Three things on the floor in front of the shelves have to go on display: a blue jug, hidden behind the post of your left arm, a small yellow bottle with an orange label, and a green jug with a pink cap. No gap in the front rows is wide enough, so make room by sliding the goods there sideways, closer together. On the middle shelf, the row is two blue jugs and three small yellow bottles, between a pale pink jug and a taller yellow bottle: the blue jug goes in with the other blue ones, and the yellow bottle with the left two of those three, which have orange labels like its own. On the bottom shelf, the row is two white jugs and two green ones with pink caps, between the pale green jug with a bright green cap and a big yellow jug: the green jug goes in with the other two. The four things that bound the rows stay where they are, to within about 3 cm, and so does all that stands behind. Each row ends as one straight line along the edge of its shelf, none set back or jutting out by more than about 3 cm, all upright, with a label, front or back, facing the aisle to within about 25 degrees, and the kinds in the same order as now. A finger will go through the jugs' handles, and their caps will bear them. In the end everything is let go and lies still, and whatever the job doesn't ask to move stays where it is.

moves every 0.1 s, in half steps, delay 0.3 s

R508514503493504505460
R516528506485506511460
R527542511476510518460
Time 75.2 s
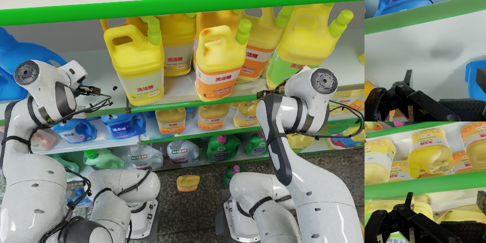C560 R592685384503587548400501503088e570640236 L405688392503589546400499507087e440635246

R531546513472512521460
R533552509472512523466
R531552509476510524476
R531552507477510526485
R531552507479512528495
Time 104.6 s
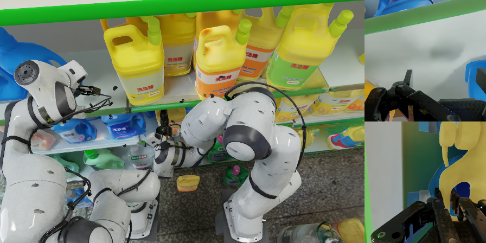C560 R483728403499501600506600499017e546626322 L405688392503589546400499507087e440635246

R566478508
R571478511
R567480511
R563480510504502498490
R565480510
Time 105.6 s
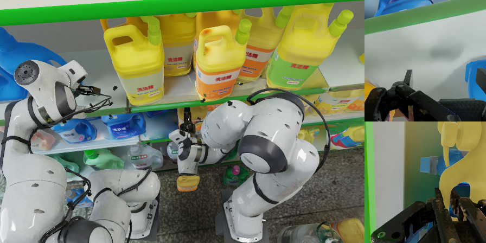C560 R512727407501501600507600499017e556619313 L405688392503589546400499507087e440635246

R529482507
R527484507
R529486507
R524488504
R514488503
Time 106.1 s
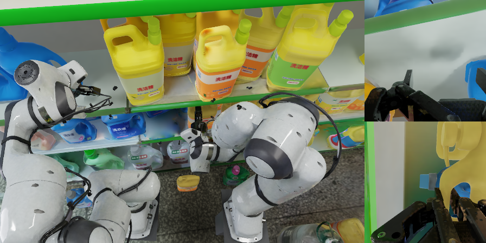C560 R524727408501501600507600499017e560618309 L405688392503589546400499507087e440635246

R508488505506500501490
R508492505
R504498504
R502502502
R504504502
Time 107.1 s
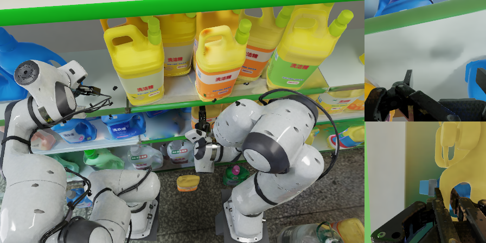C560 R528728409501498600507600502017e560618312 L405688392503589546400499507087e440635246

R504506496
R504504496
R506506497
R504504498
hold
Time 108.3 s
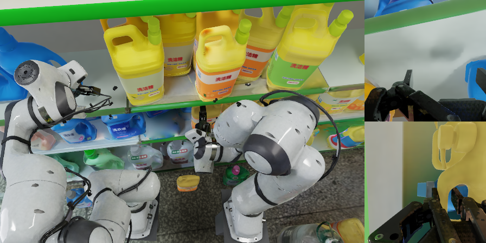C560 R529729407504502600505600498024e561618309 L405688392503589546400499507087e440635246

R461494444488502497509
R452502453491498491508
R446504459491494487500
R441510470492490483500
R440514476492490479500
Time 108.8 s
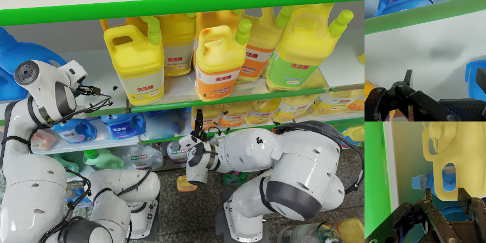C560 R522727392508515599499599485042e567616289 L405688392503589546400499507087e440635246

R435524486492488475500
R433524489495486471500
R436526496497484470500
R436528498497484468500
R436530502499484468500
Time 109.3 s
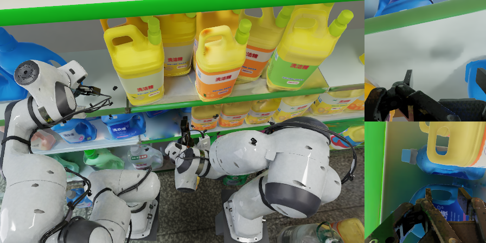C560 R506731385501521598520596479042e563616292 L405688392503589546400499507087e440635246

R437530506501482468500
R441530506503482466500
R443528507503482466500
R443526507505482466500
R447526509505482468500
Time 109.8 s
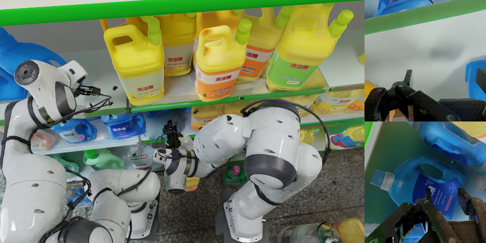C560 R490738384492524597552584483042e554619307 L405688392503589546400499507087e440635246

R453524508507482469500
R453522508509482467500
R455520506511482467500
R455520506509482467500
R459518508509482469500
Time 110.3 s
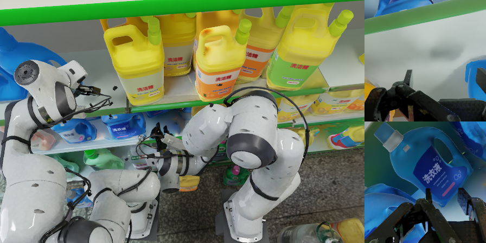C560 R476744386483523596577564498042e546625319 L405688392503589546400499507087e440635246

R459514508511482469500
R461514504511482467500
R466512503511484469500
R478506504508490483500
R482508502506492484500
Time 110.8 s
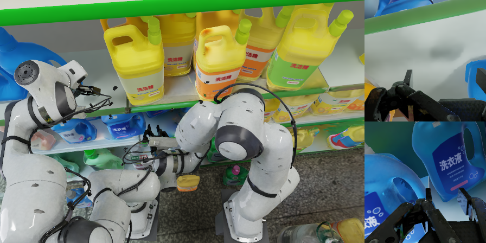C560 R466748387474520594591537517042e541629325 L405688392503589546400499507087e440635246

R482508502508490483500
R480506502508490485500
R486506503505492486500
R486506503505494486500
R484506500505494486500
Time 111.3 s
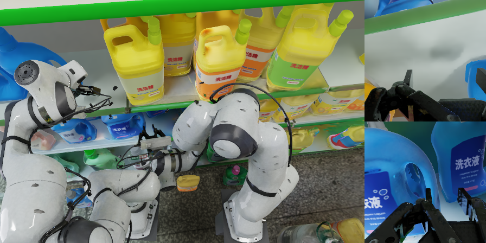C560 R460749387468519593594518529042e538631326 L405688392503589546400499507087e440635246

R484506502506492484500
R488506501505494488500
R496504504
hold
hold
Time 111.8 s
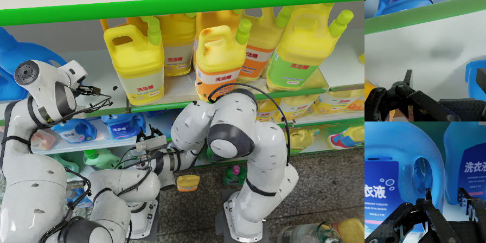C560 R456750387465519592594505535042e537632327 L405688392503589546400499507087e440635246

hold
hold
R493504513
R487506527500502498500
R482510540
R482512544498502496500
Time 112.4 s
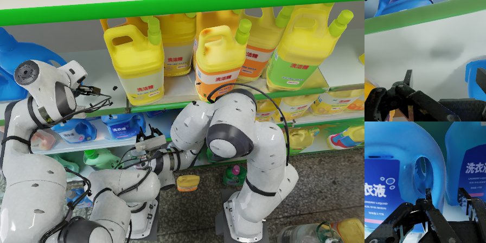C560 R456750388464519592593503536042e536633328 L405688391503589546400499507087e440635246

R489508527
R492506523
R490504521500502498500
R489508529
R492508519
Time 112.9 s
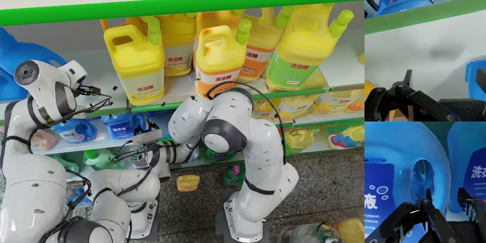C560 R452752396466520592594502534042e535636332 L405688392503589546400499507087e440635246

R497504512
R497502512
R494502516
R494506516500502500500
R497504514
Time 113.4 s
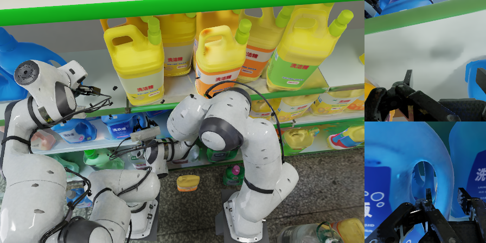C560 R450753401467519593594501533042e534638334 L405688392503589546400499507087e440635246

R497504512
R499502508
R498502504
R498502502500500500460
R500500504500500500460
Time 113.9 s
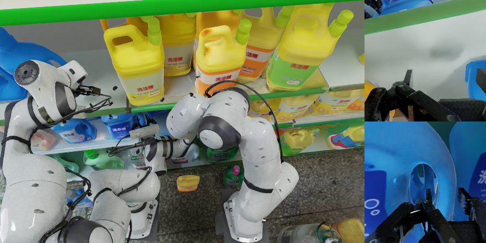C560 R450754404468519593595501532042e533640335 L405688392503589546400499507087e440635246

R500500502500500500460
R500500502500500500470
R498500500498500500474
R498500500498500500474
R500492498498500500474
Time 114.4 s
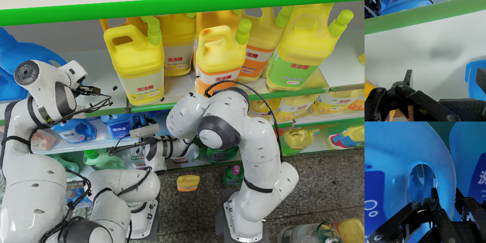C560 R450754405468519593595501532026e533640336 L405688392503589546400499507087e440635246

R502484498
R510484497
R518484498
R530484497504502500490
R540484500504504500490
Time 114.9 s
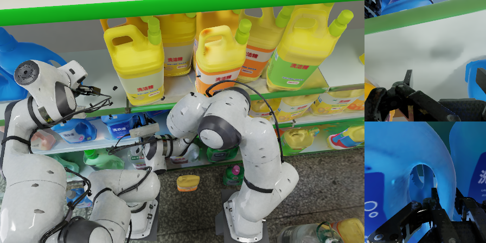C560 R450754404468521593595502532026e534639335 L405688392503589546400499507087e440635246

R548484499504506500490
R552484499504506500490
R538484500
R532484501
R528484503
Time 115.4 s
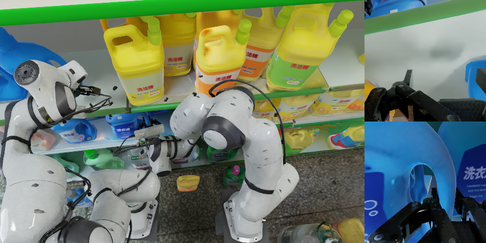C560 R457754403470521593595502531026e536637334 L405688392503589546400499507087e440635246

R526484502
R526484502
R522484502504504500490
R518484504
R516484504
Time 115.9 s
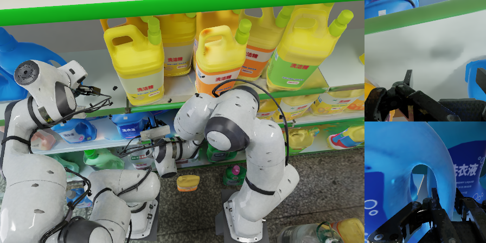C560 R463754402471521593595501530026e538635332 L405688392503589546400499507087e440635246

R514484503
R510490505
R505494507
R499498508
R499500508
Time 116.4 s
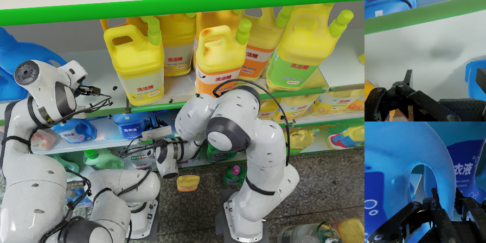C560 R465754401471521593596502529025e538634332 L405688392503589546400499507087e440635246

R499500506502502500517
R499500506500500500517
R499500506500500500517
R500500502500500498510
hold
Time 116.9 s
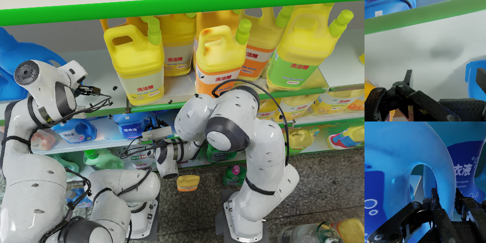C560 R465754402472520594596501528028e538635332 L405688392503589546400499507087e440635246

hold
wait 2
R506496482
R509494467500502500500
R517486447500506502500
R520484440500508502500
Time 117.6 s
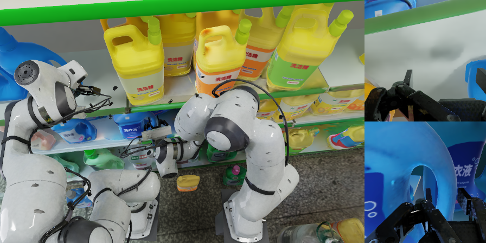C560 R465754402472520594596501528042e538634332 L405688392503589546400499507087e440635246

R528488438497510508490
R534494441495512512490
R545504450495514514492
R550510457494516516500
R556518461492518515500
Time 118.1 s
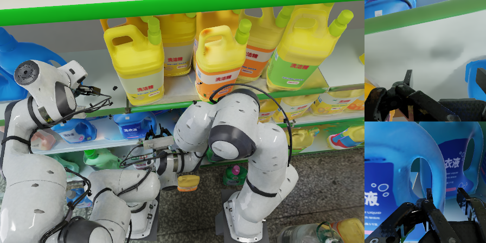C560 R470752388477521595597505522036e538631326 L405688392503589546400499507087e440635246

R554522465492518517500
R551524467494518518500
R553528469494518518500
R551532469492518517500
R551532471494518518500
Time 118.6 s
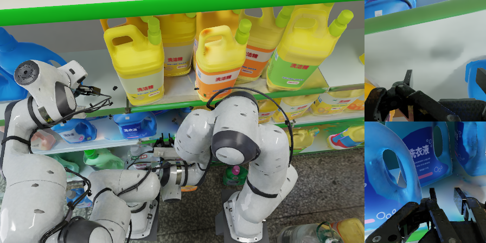C560 R484756378489524596598520506031e537630322 L405688392503589546400499507087e440635246

R549534469494518518500
R547540468494516518500
R543540468496516518500
R543540468496518518500
R539544466496518518500
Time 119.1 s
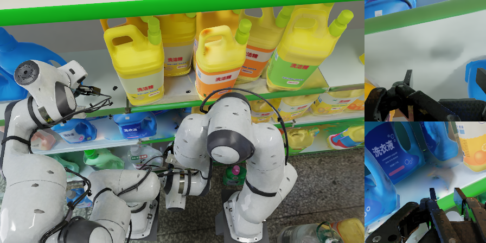C560 R497765369501529596593536488031e533633324 L405688392503589546400499507087e440635246

R537542469496518518500
R539546470498518518500
R537548469498518520500
R533550469498516520500
R533550471498516518500
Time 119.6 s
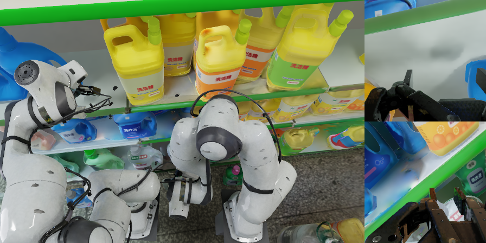C560 R509776361511534593582550472031e527641328 L405688392503589546400499507087e440635246

R531554473500516518500
R527558474500518520500
R520560476500518520500
R518560478500516518500
R512564479502516518500
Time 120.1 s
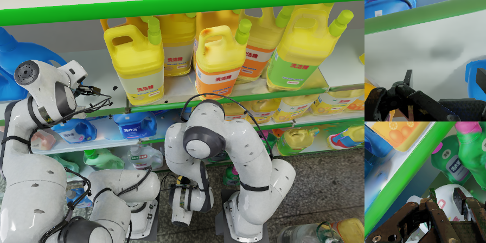C560 R518790353519538590566563459031e519652332 L405688392503589546400499507087e440635246

R510566481504516520500
R504566484504516520500
R504566484502514518500
R499568488502512518500
R497570490504512520500
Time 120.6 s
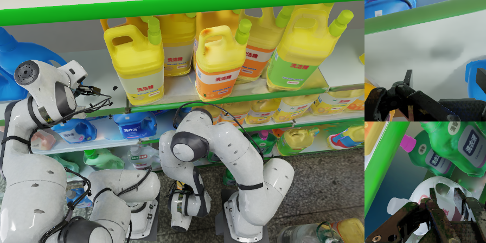C560 R522806347526541587547574451031e511668335 L405688392503589546400499507087e440635246

R497572492504512520500
R495572491504512518500
R493570493504510518500
R490570495504510518500
R492570495504510520500
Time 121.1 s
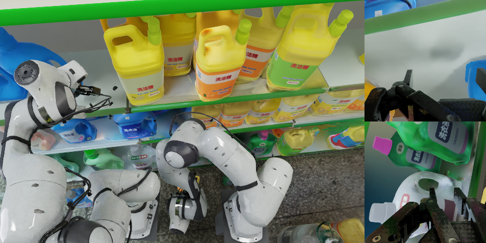C560 R523823343529543585527582449031e506685335 L405688392503589546400499507087e440635246

R490572497506510521500
R488572497506508519500
R486568495504506517500
R490542497503504510500
R490532501503504510500
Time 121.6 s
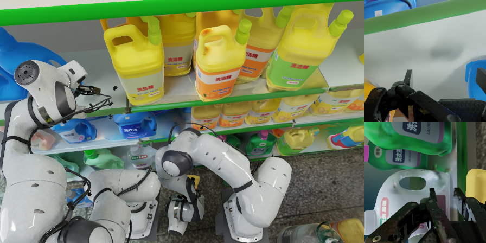C560 R521841342530544585507587452031e503700332 L405688392503589546400499507087e440635246

R490534499503504512500
R490540497503502510500e491528469
R494532497503502508500e489520465
R492522499501502506500
R494518499500502504500
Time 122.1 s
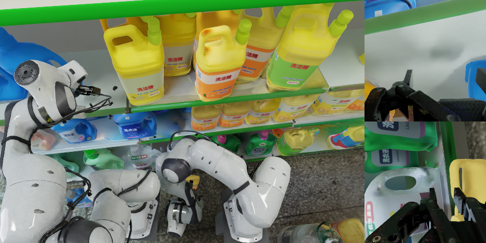C560 R519852341529545585495589455031e503710329 L405688392503589546400499507087e440635246

R500520502502502504500
R496520500501502506500e496512480
R494516497e493506473
R494514499502500504500
R496512500
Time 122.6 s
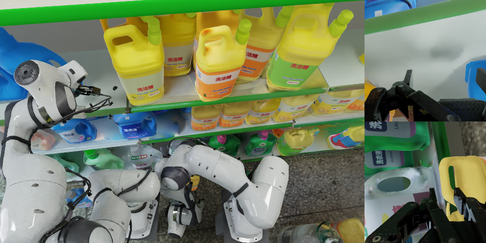C560 R519858340528544585490589456031e502715324 L405688392503589546400499507087e440635246

R500510502
R498504504
R496500502
hold
hold
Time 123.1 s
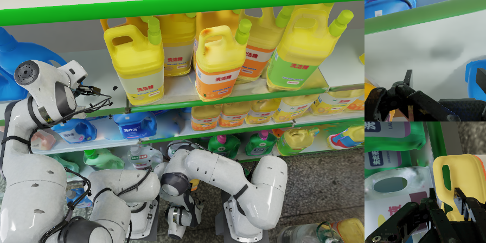C560 R518860340527544586488590457031e501717320 L405688392503589546400499507087e440635246

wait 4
R504508517500508504500
R511518535500514504500
R515526548498516504500
R514526542498512502500e507510511
R509520529500508502500e501508494
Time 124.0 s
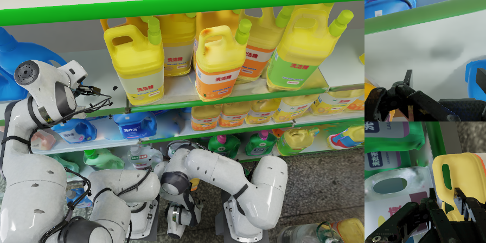C560 R518861342529545585485589458031e501717321 L405688392503589546400499507087e440635246

R502512516
R503510510
R509512513500502500500
R508514517
R506512517e497506490
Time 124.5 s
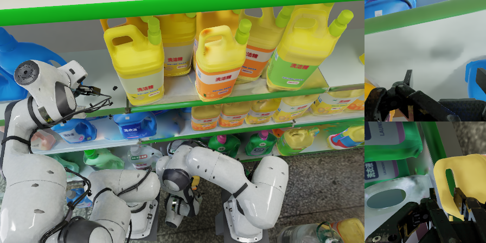C560 R521865350535546581480589458031e503718325 L405688392503589546400499507087e440635246

R505508513e494504483
R501506510502502500500
R501504510
R503506510
R503506508
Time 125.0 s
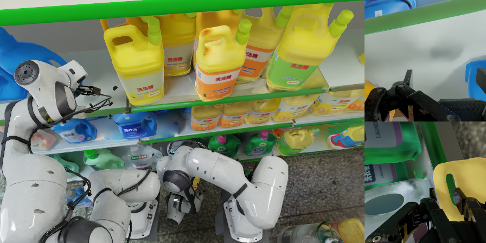C560 R523868353536547580480588458031e503719325 L405688392503589546400499507087e440635246

R502504504
R500502504502500500468e494502483
R500502504500500500468e492500481
R500500504502500500471
R500500500500500500474
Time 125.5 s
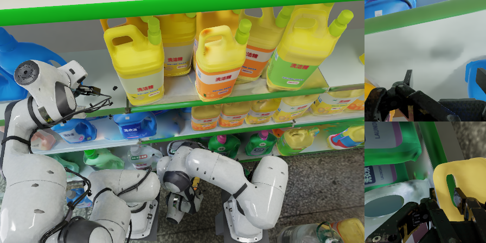C560 R523869354537547580479588458030e504720324 L405688392503589546400499507087e440635246

R500500502500500500475
R500500502500500500475
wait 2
R500496500
R498490500
R498480500500504498490
R498468500
R503458508503508494490
